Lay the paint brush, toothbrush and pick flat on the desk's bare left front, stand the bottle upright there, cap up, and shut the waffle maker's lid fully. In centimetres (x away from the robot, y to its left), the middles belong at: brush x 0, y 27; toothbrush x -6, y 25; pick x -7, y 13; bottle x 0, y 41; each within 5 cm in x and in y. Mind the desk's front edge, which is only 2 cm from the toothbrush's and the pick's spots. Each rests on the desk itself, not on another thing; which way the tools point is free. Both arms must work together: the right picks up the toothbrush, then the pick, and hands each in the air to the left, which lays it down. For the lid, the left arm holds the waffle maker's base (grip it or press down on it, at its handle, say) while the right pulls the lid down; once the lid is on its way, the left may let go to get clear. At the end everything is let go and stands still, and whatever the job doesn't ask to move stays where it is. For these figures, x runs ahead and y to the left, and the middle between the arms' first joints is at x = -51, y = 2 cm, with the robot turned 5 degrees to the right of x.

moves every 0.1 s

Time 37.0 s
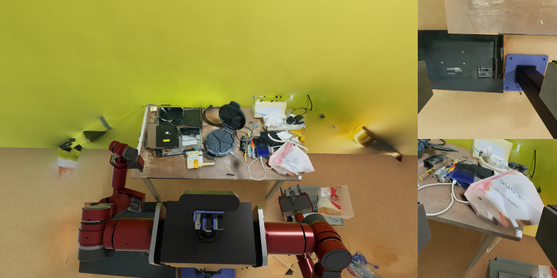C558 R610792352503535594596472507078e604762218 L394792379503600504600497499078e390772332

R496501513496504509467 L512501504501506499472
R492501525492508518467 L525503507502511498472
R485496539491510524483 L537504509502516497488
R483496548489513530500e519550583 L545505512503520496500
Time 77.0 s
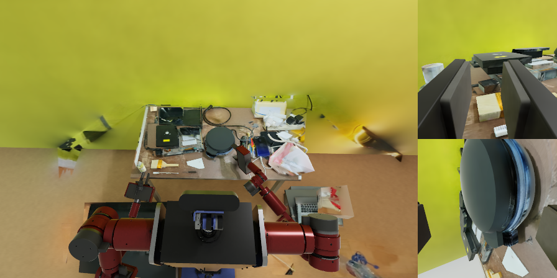C558 R539803416457545578518589459078e598785300 L409806381522490597597508479021e387783251

L531488508489510505500
L532490509489510505500
L534493512489510504500
L537495515489511504500
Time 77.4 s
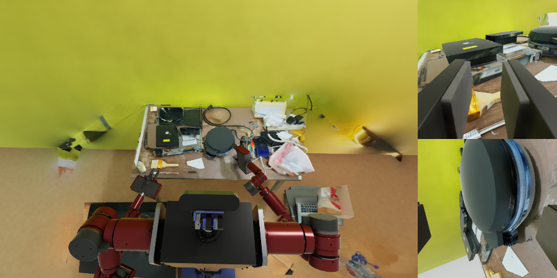C558 R539803416457545578518589459078e598785300 L424804385537511592592510462020e387784254

L543499520489511505500
L547503524489511505500
L550505528488511504500
L553508530488511505500e503511562
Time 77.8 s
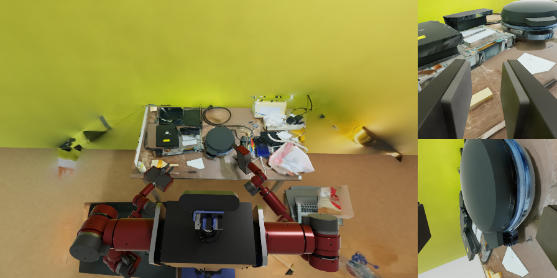C558 R539803416457545578518589459078e598785300 L445809394551533580583508444020e391789272

L554508531488512505500e501505570
L553509531489512506500
L553509531489511505500
L553512531488512505500
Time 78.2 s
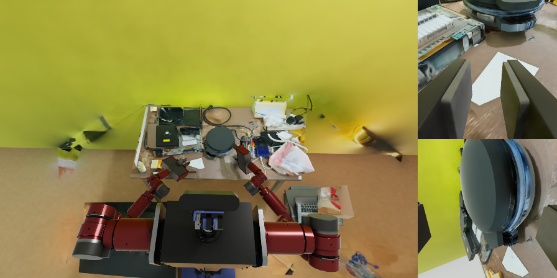C558 R539803416457545578518589459078e598785300 L469816405560553561571501429020e395789300

L535523523493508504500
L518532515497504502500
L508529504497502501500
L502517502
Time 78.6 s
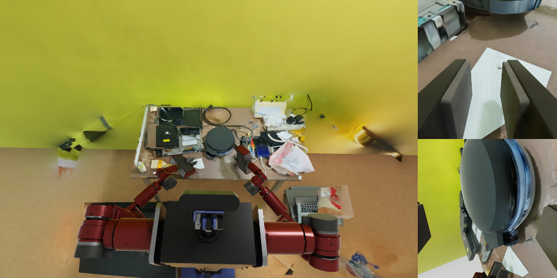C558 R539803416457545578518589459078e598785300 L477827410562558554566500425020e399785313

L500511500
L500505500
hold
hold
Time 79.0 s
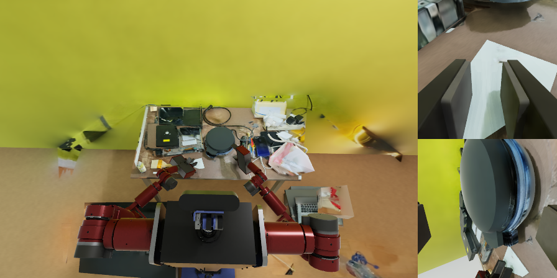C558 R539803416457545578518589459078e598785300 L477830410562558554566500425020e399785313

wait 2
L500501500
L500503500
L500503500
hold
L500502500
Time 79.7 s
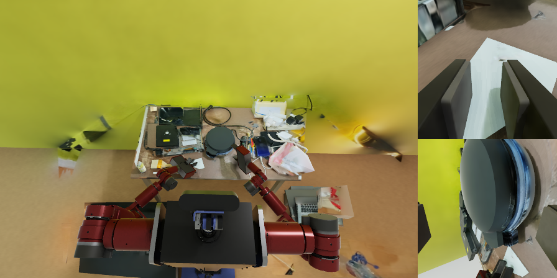C558 R539803416457545578518589459078e598785300 L477831410562558554566500425020e399785313

L500502500
hold
L500501500
L500502500
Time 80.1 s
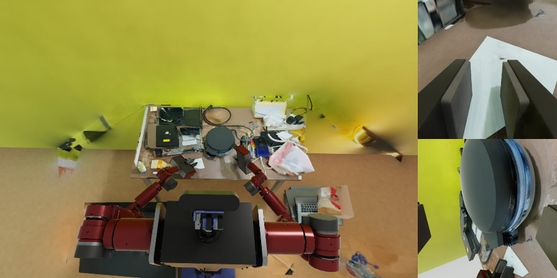C558 R539803416457545578518589459078e598785300 L477831410562558554566500425020e399785313

hold
hold
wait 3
L499501502500501500500
L499501504500503500500
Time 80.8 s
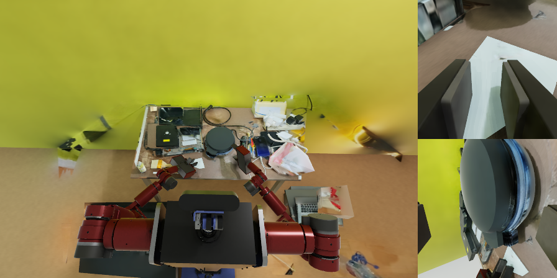C558 R539803416457545578518589459078e598785300 L477831410562557553566499424020e399785314

L499501504
L498501504500502501500
L498501504
L498501504500502500500
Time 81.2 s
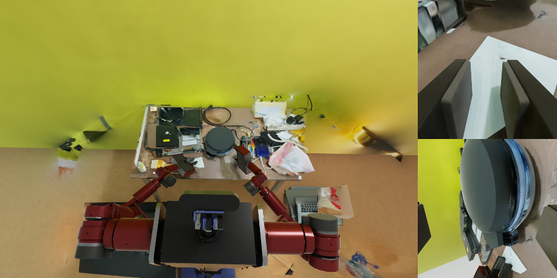C558 R539803416457545578518589459078e598785300 L477831412564557551562499422020e396782318

L499501503500503500500
L498500503
L498501503500501500500
L498501503500502500500
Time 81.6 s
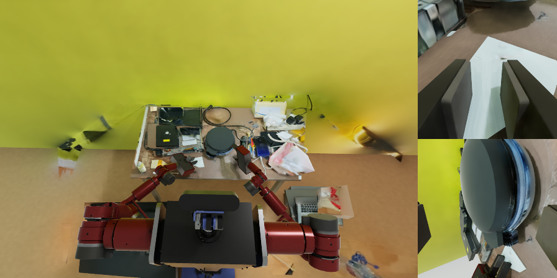C558 R539803416457545578518589459078e598785300 L477831413566557549560499420020e395781321

L498501503
L498501503
L499501502500501500500
L499501502500502500500
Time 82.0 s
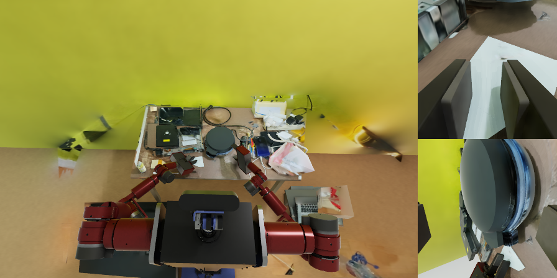C558 R539803416457545578518589459078e598785300 L477831414567557548559499419020e393779324

L498501503
L498501502
L499501501500501501500
L499501502500502500500
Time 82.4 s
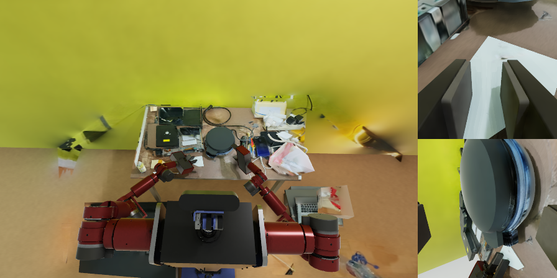C558 R539803416457545578518589459078e598785300 L477831415567557547557500418020e393778326

L499500503
L498500503500501501500
L499501502
L499501502500501500500
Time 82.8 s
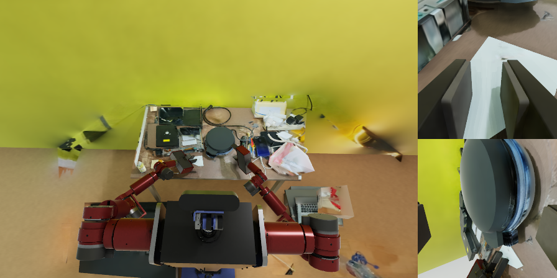C558 R539803416457545578518589459078e598785300 L477831416568557545556499417020e392776328

hold
hold
hold
hold
L500500500
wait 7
L500492500
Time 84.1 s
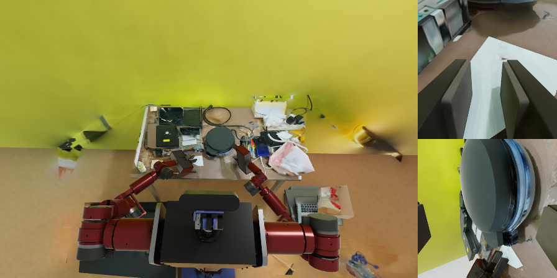C558 R539803416457545578518589459078e598785300 L476831416568557545555500417020e391776329

L500484500
L499470495
L497458489
L497457486
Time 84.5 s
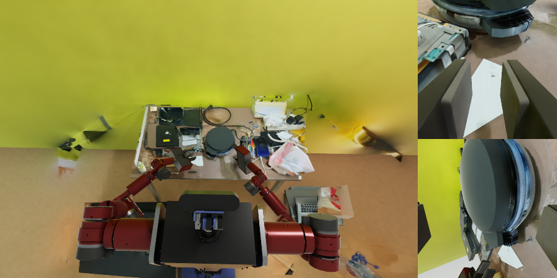C558 R539803416457545578518589459078e598785300 L476816413568558545555499417020e388777326

L497458485
L497468489
L498477492
L499488496
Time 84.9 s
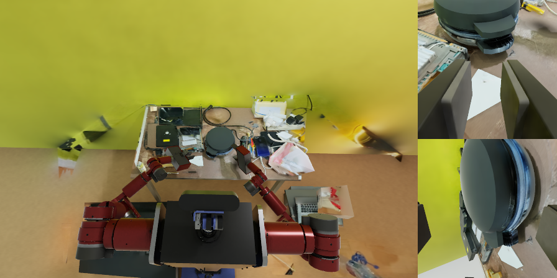C558 R539803416457545578518589459078e598785300 L474804409568557545555499417020e385778325

L500498499
hold
hold
hold
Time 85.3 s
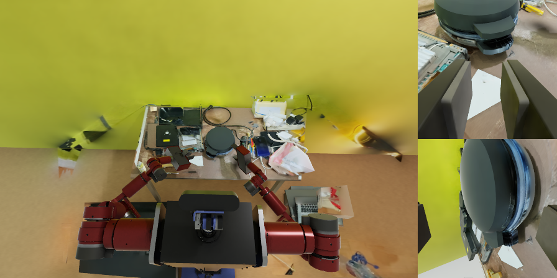C558 R539803416457545578518589459078e598785300 L474804409568557545555499417020e385778324

hold
hold
hold
hold
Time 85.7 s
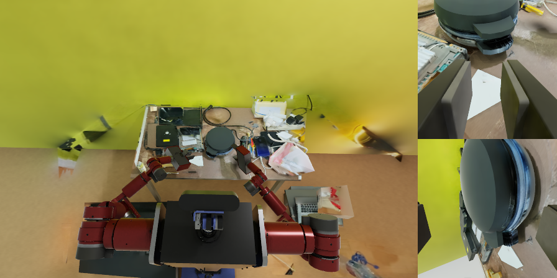C558 R539803416457545578518589459078e598785300 L474804409568557545555499417020e385778324

hold
hold
hold
hold
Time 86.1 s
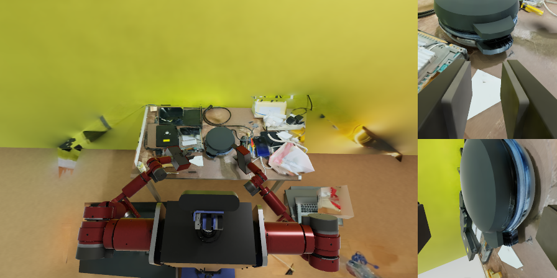C558 R539803416457545578518589459078e598785300 L474804409568557545555499417020e385778324

done
